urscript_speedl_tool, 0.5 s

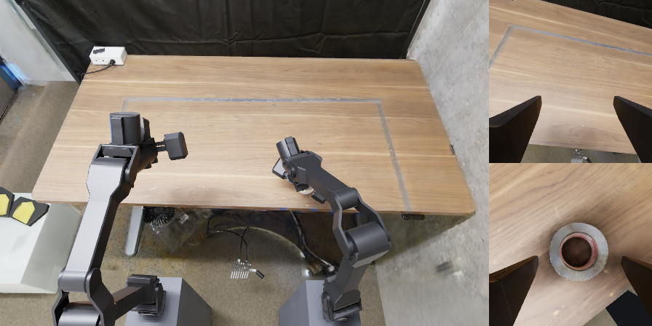R 190 871 452, 29 90 33, 79 -2 -61, 86. L -230 645 448, 8 67 74, 98 -18 6, 73. Camera 917, -1 86 52, 100 1 0

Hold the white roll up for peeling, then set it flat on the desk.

speedl(in_tool([0.000, 0.000, 0.041, 0.00, 0.01, 0.00]), a=5) # right
rq_move(0) # right
speedl(in_tool([-0.028, 0.037, 0.030, -0.10, -0.10, -0.42]), a=5) # left
rq_move(74) # left
